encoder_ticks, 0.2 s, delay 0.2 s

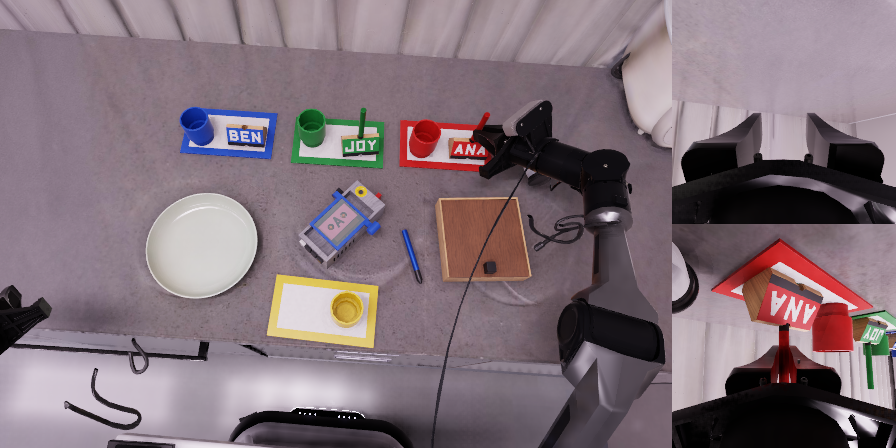R joints -13 137 -117 65 56 -89, 604 -278 78, 62 60 -50, -70 72 -1, 10. L joints 28 50 -46 1 41 -1, 232 425 191, 67 36 -64, -48 88 0, 35. Camera 152 -26 762, 35 1 -94, 5 -100 1
1895,3611,722,2789,2683,1033,10,2364,2615,1528,2054,2517,2038,35

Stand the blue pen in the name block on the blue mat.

1896,3616,712,2779,2691,1042,40,2364,2615,1528,2054,2517,2038,36
